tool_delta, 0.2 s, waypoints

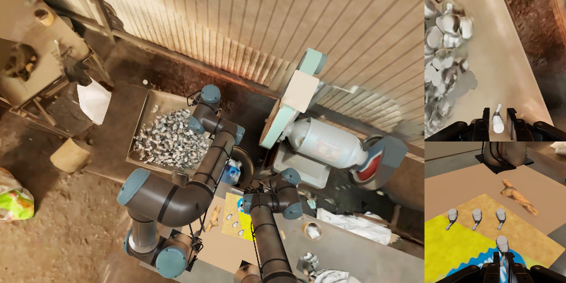R 164 1210 -58, -54 74 -41, -60 0 80, 11. L 1 1202 384, 0 100 0, 66 0 75, 26. Camera 1234, 1 98 21, 100 -1 0

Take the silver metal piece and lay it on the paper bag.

R500500500500500500522 L501499503500500500499
